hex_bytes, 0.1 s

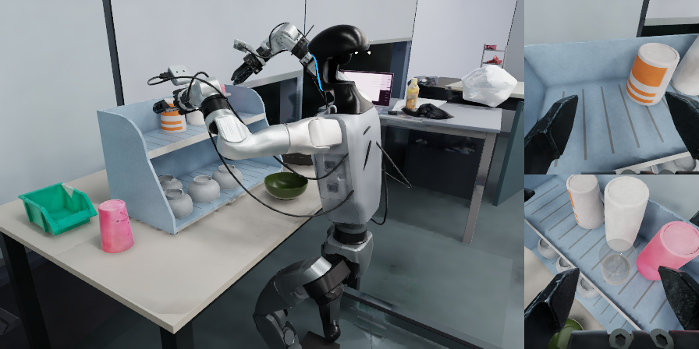R -88 184 1256, -76 65 -10, -13 0 99, 76. L -252 224 1054, -66 32 68, 71 -3 70, 83. Camera 528, 0 37 93, 100 0 0

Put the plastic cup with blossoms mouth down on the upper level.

8008008008008008001767F37BB7CA8307FD7ED000
